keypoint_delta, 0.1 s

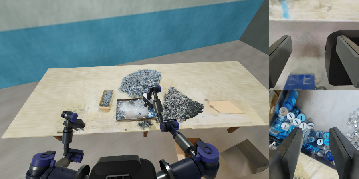R 123 1134 743, -1 100 1, -58 -1 81, 29. L -548 1129 494, 2 100 3, 100 -2 5, 49. Camera 1252, -1 75 67, 100 2 0

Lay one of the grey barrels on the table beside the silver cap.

R503499500498501503503501495 L500500500496500500504500500
